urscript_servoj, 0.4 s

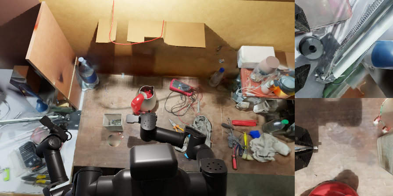R joints -37 -8 76 -87 37 79 71, 349 -1 50, 0 3 -100, 99 -12 -1, 7. L joints 8 31 25 -91 70 52 44, 366 569 63, 35 35 -87, 71 -70 0, 68. Camera 39 19 1462, 34 -2 -94, -4 -100 1
servoj([-0.6514, -0.1408, 1.3230, -1.5261, 0.6463, 1.3781, 1.2353]) # right
rq_move(237) # right
servoj([0.1394, 0.5417, 0.4307, -1.5871, 1.2207, 0.9140, 0.7685]) # left
rq_move(72) # left

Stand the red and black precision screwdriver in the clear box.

servoj([-0.7031, -0.1636, 1.3637, -1.5948, 0.6628, 1.4393, 1.2939]) # right
rq_move(255) # right
